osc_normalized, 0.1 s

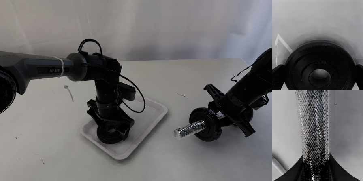R 358 -254 56, 18 29 -94, -85 -44 -30, 25. L 374 48 21, 2 -1 -100, -57 -82 0, 95. Camera -10 -43 462, 79 2 -61, 0 -100 -4

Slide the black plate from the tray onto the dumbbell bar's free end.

[0.000, 0.000, 0.000, 0.000, 0.000, 0.000, 1.00, 0.006, -0.005, 0.072, -0.033, -0.030, -0.008, -0.08]
